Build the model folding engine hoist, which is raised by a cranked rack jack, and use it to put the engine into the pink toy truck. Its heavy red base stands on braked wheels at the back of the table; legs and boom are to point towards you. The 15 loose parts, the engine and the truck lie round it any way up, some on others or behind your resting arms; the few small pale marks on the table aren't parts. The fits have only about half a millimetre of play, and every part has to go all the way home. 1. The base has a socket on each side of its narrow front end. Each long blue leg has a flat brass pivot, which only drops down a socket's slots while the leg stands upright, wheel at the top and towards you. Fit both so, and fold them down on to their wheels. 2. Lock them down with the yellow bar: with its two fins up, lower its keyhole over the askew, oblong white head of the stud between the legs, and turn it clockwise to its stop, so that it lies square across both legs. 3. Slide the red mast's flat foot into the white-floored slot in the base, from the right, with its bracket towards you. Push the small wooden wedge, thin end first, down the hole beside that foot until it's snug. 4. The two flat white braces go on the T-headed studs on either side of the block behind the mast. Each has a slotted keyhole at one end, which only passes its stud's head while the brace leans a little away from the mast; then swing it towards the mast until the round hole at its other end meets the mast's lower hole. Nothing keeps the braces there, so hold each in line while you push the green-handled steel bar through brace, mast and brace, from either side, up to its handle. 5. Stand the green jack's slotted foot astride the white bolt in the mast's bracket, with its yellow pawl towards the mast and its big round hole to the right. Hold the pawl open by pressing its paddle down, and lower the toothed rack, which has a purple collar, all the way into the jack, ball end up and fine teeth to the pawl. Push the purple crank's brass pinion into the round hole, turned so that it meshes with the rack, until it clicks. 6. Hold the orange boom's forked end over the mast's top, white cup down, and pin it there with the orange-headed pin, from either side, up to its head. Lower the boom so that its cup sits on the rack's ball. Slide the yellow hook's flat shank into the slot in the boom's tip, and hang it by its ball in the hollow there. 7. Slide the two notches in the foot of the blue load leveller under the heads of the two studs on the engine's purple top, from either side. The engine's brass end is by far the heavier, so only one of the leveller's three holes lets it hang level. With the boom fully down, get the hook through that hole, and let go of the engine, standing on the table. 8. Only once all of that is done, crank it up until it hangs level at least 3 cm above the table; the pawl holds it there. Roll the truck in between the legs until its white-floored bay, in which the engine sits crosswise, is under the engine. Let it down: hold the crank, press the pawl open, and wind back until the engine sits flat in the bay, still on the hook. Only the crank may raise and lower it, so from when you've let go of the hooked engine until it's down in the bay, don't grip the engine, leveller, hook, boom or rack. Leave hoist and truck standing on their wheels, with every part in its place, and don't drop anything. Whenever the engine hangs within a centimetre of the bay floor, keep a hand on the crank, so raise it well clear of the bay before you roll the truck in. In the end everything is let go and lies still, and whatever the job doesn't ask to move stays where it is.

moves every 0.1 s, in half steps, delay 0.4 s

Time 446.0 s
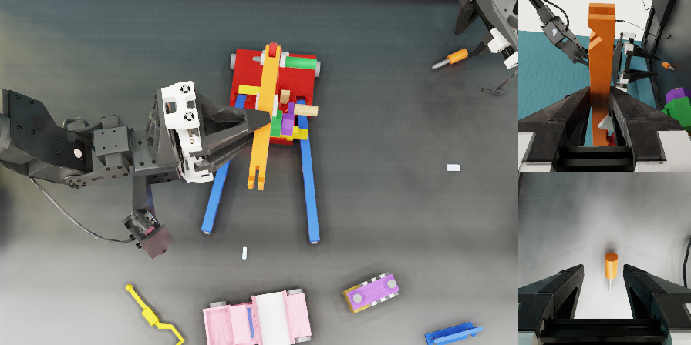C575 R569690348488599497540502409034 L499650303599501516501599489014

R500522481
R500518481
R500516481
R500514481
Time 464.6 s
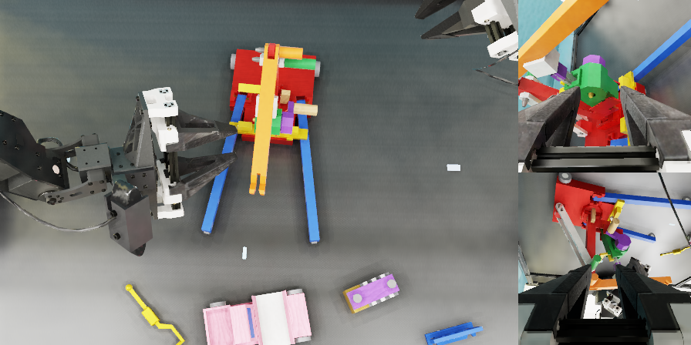C575 R540642327447584490520501402020 L489668303595523522496577436034

L496510483457488504500
L495510482457488504500
L497512481457486504500
L497508481459486503500
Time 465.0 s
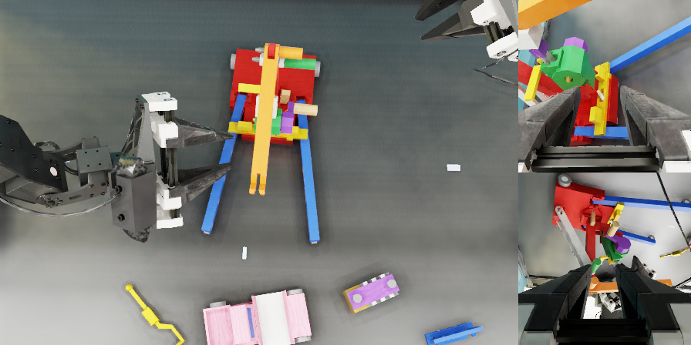C575 R540643328447584490520501402020 L488672302592533522500557418034

L499508479459486503500
L497506478459486503500
L497506478459486503500
L499504477461486502500
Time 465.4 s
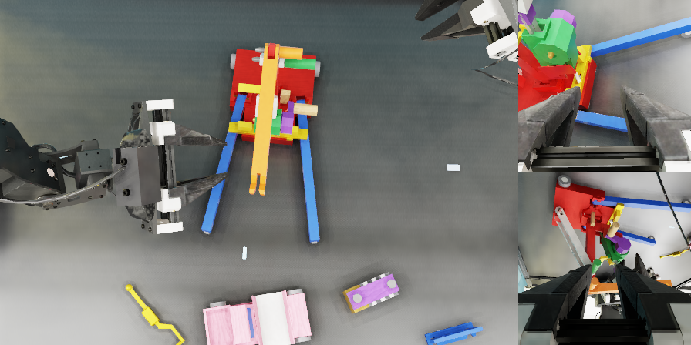C575 R540643328447584490520501402020 L486675301588542521507533406034

L499504477461484502500
L498504475462484504500
L500502474462482504500
L500502474460482505500
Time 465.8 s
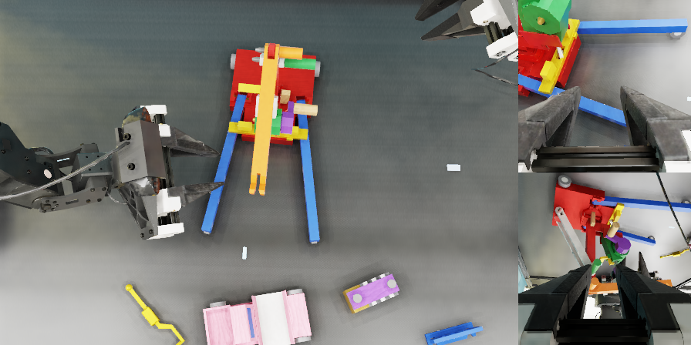C575 R540643328447584490520501402020 L483679299584551519518508402034

L499502472460482505500
L499500472462482504500
L500500471463482502500
L501498468463482502500
